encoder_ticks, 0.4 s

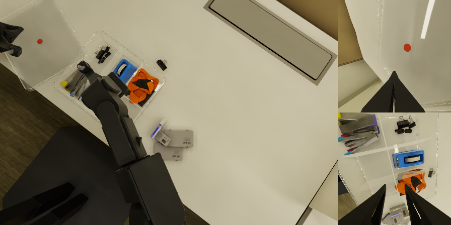R joints -55 18 74 -83 -45 16 75, 456 -1 100, 21 15 -97, 96 -21 18, 41. L joints 7 -53 -21 92 -26 -35 -17, 431 412 53, 70 1 -71, -71 0 -70, 0. Camera 432 -232 832, 10 7 -99, 60 -80 0
1427,2250,2888,1101,1530,2235,2907,41,2123,1445,1808,3093,1756,1654,1853,0

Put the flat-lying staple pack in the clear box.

1421,2352,2912,998,1485,2268,2921,47,2123,1445,1808,3093,1756,1654,1853,0
